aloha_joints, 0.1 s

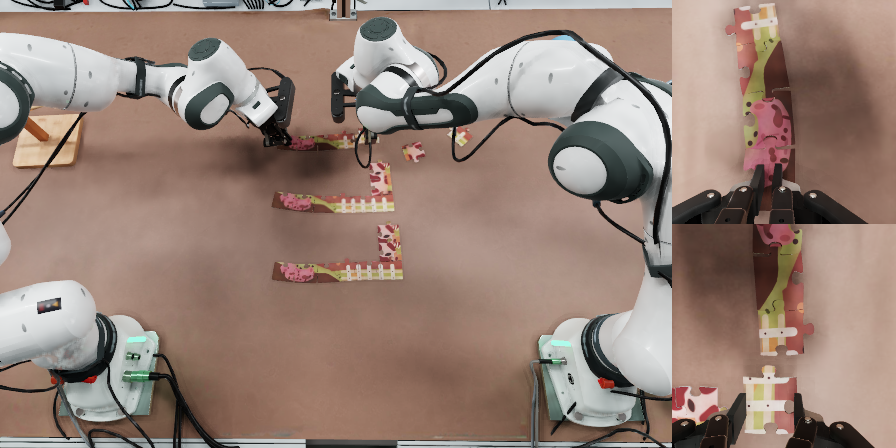R joints 27 47 17 -84 -14 128 -42, 539 -58 48, -1 0 -100, 100 2 -1, 44. L joints 16 52 -46 -111 33 152 51, 540 159 16, -3 -37 -93, -100 9 0, 12. Camera -87 6 1038, 35 2 -94, 1 -100 -2
[0.274, 0.910, -0.809, -1.935, 0.568, 2.657, 0.883, 0.13, 0.478, 0.820, 0.293, -1.472, -0.250, 2.242, -0.740, 0.50]

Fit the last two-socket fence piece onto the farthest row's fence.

[0.268, 0.910, -0.801, -1.938, 0.574, 2.661, 0.880, 0.14, 0.498, 0.880, 0.286, -1.425, -0.268, 2.254, -0.738, 0.37]
